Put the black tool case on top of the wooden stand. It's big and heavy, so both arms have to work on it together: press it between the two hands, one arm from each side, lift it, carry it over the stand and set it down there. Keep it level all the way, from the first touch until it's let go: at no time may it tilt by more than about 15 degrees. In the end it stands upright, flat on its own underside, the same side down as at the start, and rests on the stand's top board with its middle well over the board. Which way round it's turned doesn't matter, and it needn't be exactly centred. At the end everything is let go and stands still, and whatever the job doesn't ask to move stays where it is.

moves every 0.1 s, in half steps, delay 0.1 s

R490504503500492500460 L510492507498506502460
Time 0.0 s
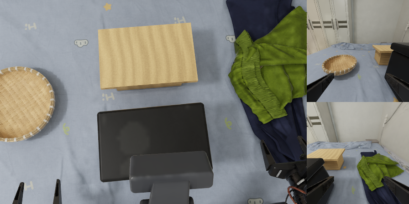C577 R587678267490550586599501510094 L423697238492532594600499509094

R477510508500484502460 L521484514494514502460
R461518513500474502460 L534474526490522503460
R451526517498464502460 L544468535488530505460
R447530516496460502460 L541476541486532505460
R463534519496468498465 L541484543484534505467
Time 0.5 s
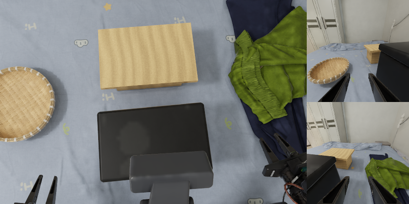C577 R578679269471547584595501532028 L431691243509536593599503490025

R459536517496464500481 L539496545484536503483
R461536515496464502500 L529500546486530503500
R465538514496464502500 L535510541486536499500
R467540512496464502500 L533514538488538499500
R469540510496464504500 L515522539490530501500
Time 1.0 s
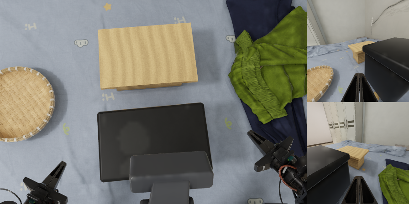C577 R567685273443545569577499564000 L442689253539544581589506454000

R471540510496464506500 L516526535490532497500
R475542508498464506500 L514530531492532495500
R476542504497464508500 L514530529494532494500
R476544502497466510500 L514534525495532490500
R478542502497468510500 L515534521495532490500
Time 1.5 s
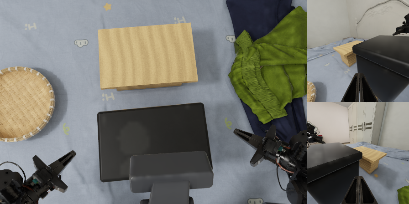C577 R560690274423540550554498584000 L447692259561543567572505431000

R486534499493480508500 L507528515494518494500
R488528499493484508500 L507522511495514492500
R488522495499482508500 L512516507501518492500
R488522495497484508500 L510520507498516494500
R488524495496486506500 L510520507496514494500
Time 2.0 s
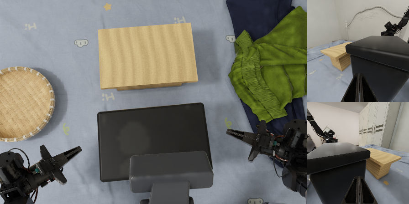C577 R556696274413534535537498593000 L450697262575539554558502418000

R490516495498488506500 L508512505498510494500
R490516495498490506500 L508512505498510494500
R490516497500488506500 L510514503500512494500
R488516493498488506500 L510514503498512494500
R494512496496494504500 L506510500496506496500
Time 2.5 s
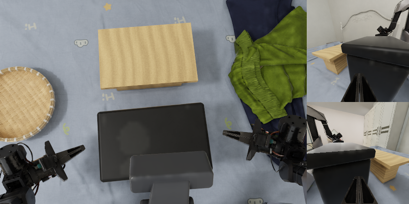C577 R554699273409531528529498596000 L451699263581535548550502414000

R496506498 L504504500
R498502498
R498502498
R498504498
R498502498
R498502498
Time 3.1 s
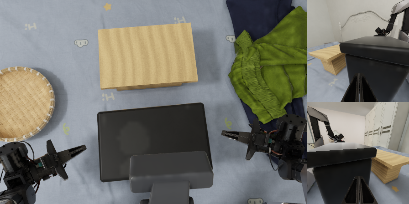C577 R554700273409531527527498596000 L452700263582534546549501413000

hold
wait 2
R484500497 L516502501
R468500496 L532502504
R449502490 L550502500
R439502490 L560500498
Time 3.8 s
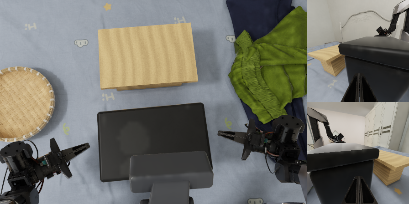C577 R550699273409530527528499596000 L456700265581535547550501413000

R449500488 L553500494
R463500489 L541500493
R478492494 L522492496
R486482495 L514484497
R488472495 L514472495
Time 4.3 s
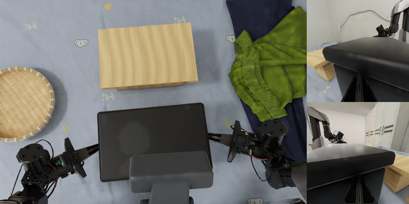C577 R540700272409531526527501596000 L465700264581536546550500413000

R485460491 L519462493
R484438495506496506500 L520438495506506496500
R484416499509494509500 L520416501511508493500
R486376503517494517500 L518374505521508485500
R487334509528494526500 L513336511534508478500
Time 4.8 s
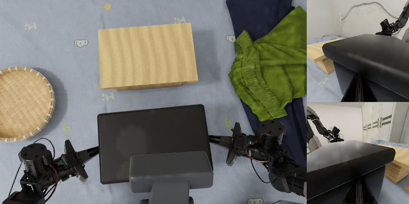C577 R540698270412540525532510594000 L465698262578544544553491416000

R487354511534492526500 L513356511537508481500
R487348511534492526500 L511352511535508480500
R489342509526492524500 L509346511529508480500
R490318521530494526500 L508322523534508478500
R491348517534492524500 L509356519535508482500
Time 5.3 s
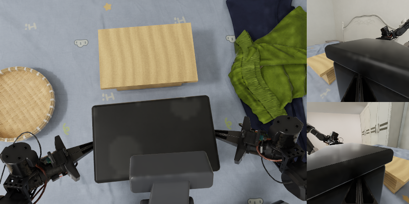C577 R540674273409531529533511594000 L465674266581534549554490417000

R491352519533492522500 L509356519535510484500
R490354531523492520500 L508356529527510484500
R488334549527494522500 L507336549529508482500
R487340571533494522500 L505344571533510484500
R484360581529494520500 L506364583531510486500
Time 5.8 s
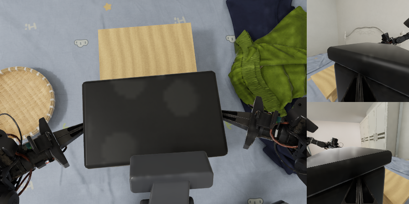C577 R539651284407520531533508594000 L464651277582522552555493417000

R482402581523494516500 L508404583525510488500
R483430573521494514500 L511434575523510492500
R481442565519492513500 L513446565521512491500
R483442535521490512500 L516444533523512494500
R482434533525490512500 L518436531525514494500
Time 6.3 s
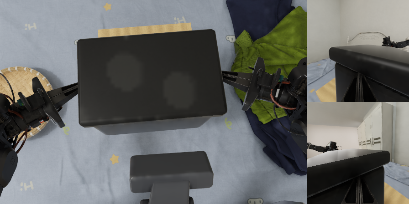C577 R538647305408517534536510593000 L462647298582519554556491418000

R479428539525488512500 L519428537526514494500
R477424548527488512500 L521424550529514492500
R474426550525488512500 L522430552527514492500
R473428548523488512500 L524430552523516494500
R472428532523488512500 L526430536525516494500
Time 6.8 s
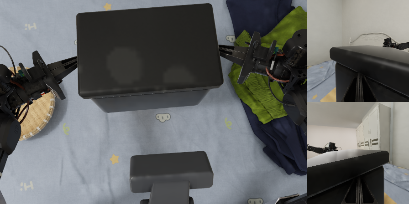C577 R537646321408516536538510592000 L461646315582517555557491418000

R470428532525486510500 L528428534525516494500
R467426536523486510500 L531428538525518494500
R471424514525486510500 L533424516526518496500
R469430508525486510500 L535430511526518496500
R465434510523484510500 L537432513525518494500
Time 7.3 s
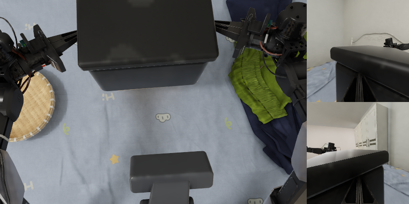C577 R535647335409516537539510592000 L460648329581517556558491419000

R463434513527484510500 L539432515526518494500
R464440505527484510500 L541440509526518496500
R465450487523484510500 L545448491524520496500
R464450477525484510500 L545448481525520494500
R464448469527482510500 L546448471526520494500
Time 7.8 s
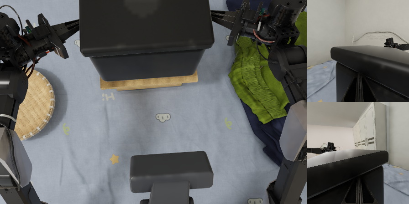C577 R535654344409517538540511591000 L459654339581518556558490419000

R462448465527482510500 L546448467528520496500
R464456465527482510500 L547454465528520496500
R464472467523484510500 L548468469525520494500
R468490474517484509500 L542486473519520493500
R471504478510484507500 L538500479512518495500
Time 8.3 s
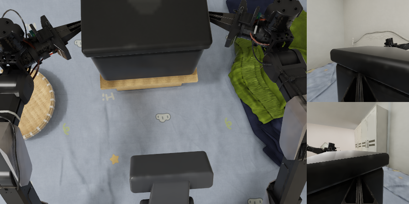C577 R535655345408510538539501592000 L459656340582511557557499418000

R471504478506484504500 L538500479506518496500
R483506485502486504500 L525502484504516496500
R491504489500486504500 L515504487502516496500
R496506494500488502500 L509506491500514496500
R500508498500492502500 L504506494498510498500
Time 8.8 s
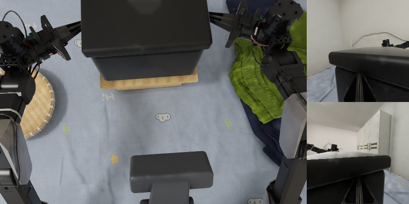C577 R535655345406507534534498594000 L459656339584508554554503416000

R506506500 L500506496498508498500
R510506503 L494506498
R516508505 L488506499
R518506507 L484506503
R521504510 L482508503
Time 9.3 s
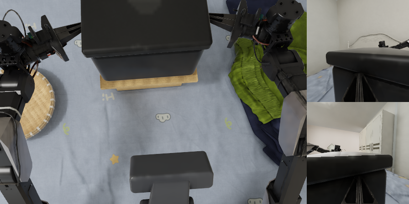C577 R536656344405506530530499595000 L459657338587507549549501413000

R516502507 L484504503
R510500505 L490500503
R506498502 L494500502
R506498502 L494500502
R506498502 L494500502
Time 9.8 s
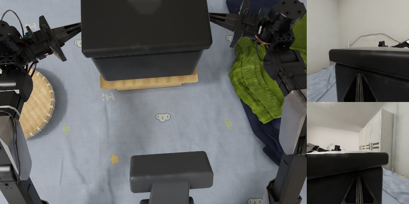C577 R537657345405507531531499595000 L457658339587507549549500413000

R506498502 L494500502
R504498502
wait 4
R516496503500502500514 L484494499500498502514
R534492504500502500507 L468492498500496502507
R548486505500504498540 L452486497502496502540
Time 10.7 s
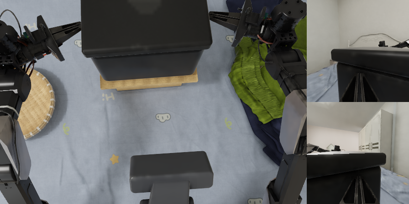C577 R540657346405507531531500595009 L454658339586508550550500414009

R546484505502504498540 L454484497502496502540
R540484503502504498540 L458484497502496502540
R532488502502502498540 L468484496502496500540
R524488500502502498528 L476488496502498500527
R520490499500502500529 L482490495502498502527
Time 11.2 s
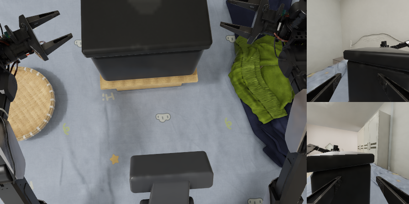C577 R549655347406508533533499594071 L445655338585509552552501415072

R516492497500502500518 L484494497500498502516
R516492499502502500510 L484492497502498502509
R514492497 L484490495
R514494497 L486490495
R512494499 L488492497
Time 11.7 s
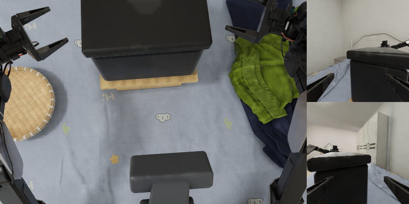C577 R553654347406508535535499594094 L441654338584509553553501415093

R506494498 L494494498
R502496498 L498496498
hold
hold
hold
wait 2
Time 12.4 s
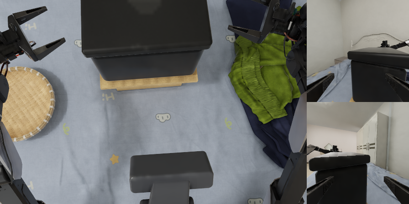C577 R554653347407508535535499594094 L440654337584509553553502415093

hold
hold
hold
hold
hold
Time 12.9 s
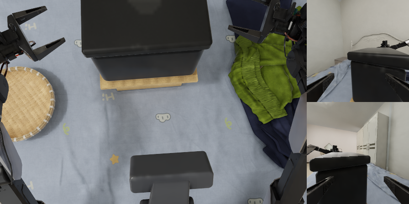C577 R554653347407508535535498594094 L440653337584509553553502415093

hold
hold
hold
hold
hold
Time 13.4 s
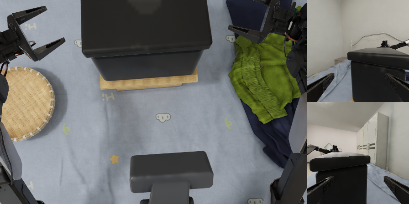C577 R554653347407508535535498594094 L440653337584509553553502415093

hold
hold
hold
hold
hold
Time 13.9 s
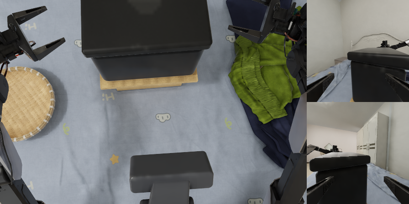C577 R554653347407508535535498594094 L440653337584509553553502415093

done
